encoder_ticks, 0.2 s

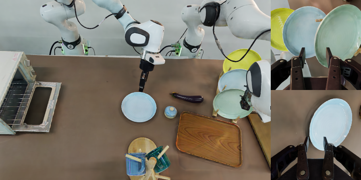R joints 28 18 26 -116 -48 131 12, 427 41 55, 42 -14 -90, 87 -23 44, 40. L joints -11 41 7 -55 15 55 -62, 553 485 212, -66 27 -70, 65 -27 -71, 43. Camera 1045 -51 890, -59 6 -81, 2 100 6
2371,2255,2340,725,1502,3543,2185,40,1928,2511,2133,1426,2218,2676,1347,43

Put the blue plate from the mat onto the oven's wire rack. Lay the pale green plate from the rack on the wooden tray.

2370,2259,2346,717,1507,3569,2195,40,1928,2511,2133,1426,2219,2676,1347,44
